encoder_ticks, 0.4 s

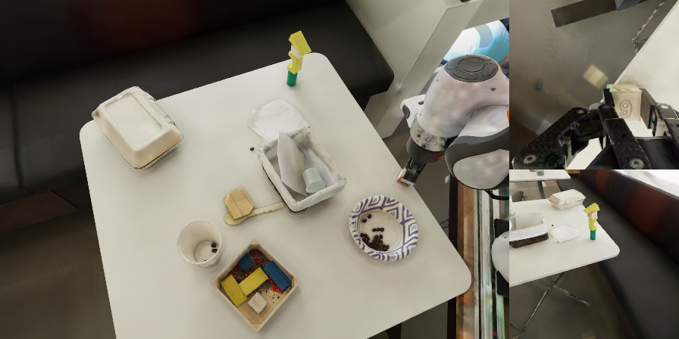R joints -22 1 -7 -168 -4 162 -9, 258 -143 29, -13 3 -99, 28 96 0, 30. Camera 518 292 755, 14 -43 -89, -96 -28 -1
1803,2065,1972,139,2004,3890,1950,30

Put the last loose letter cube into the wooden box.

1806,2071,1971,147,2021,3886,1924,0
